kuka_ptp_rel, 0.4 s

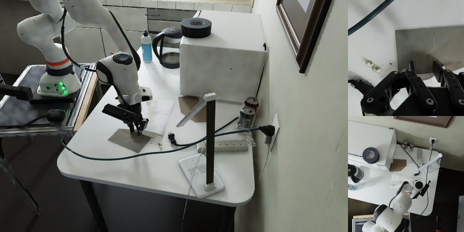R joints -43 24 -2 -130 1 156 -100, 388 -388 50, 2 -3 -100, -80 60 -3, 39. Camera 497 -1176 795, 5 76 -64, 100 -7 0

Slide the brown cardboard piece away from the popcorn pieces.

PTP_REL {A1 -0.26, A2 4.24, A3 -0.05, A4 8.31, A5 -0.35, A6 -5.58, A7 -1.92}
GRIP(39.6)
